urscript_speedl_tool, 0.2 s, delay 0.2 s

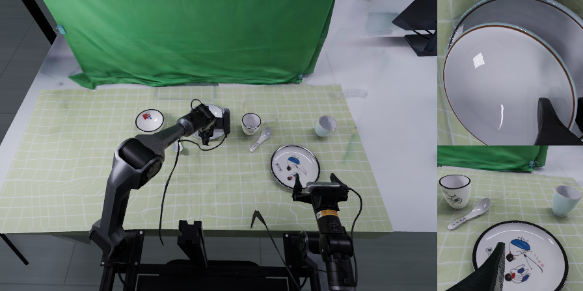R 314 718 287, 7 34 94, 99 -11 -3, 99. L -26 834 536, 2 92 39, 0 39 -92, 25. Camera 880, 2 87 48, 100 -3 0

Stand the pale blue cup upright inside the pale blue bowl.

speedl(in_tool([0.084, 0.048, 0.068, 0.04, -0.42, -0.13]), a=5) # right
rq_move(0) # right
speedl(in_tool([-0.062, 0.023, -0.133, 0.04, 0.17, 0.13]), a=5) # left
rq_move(83) # left
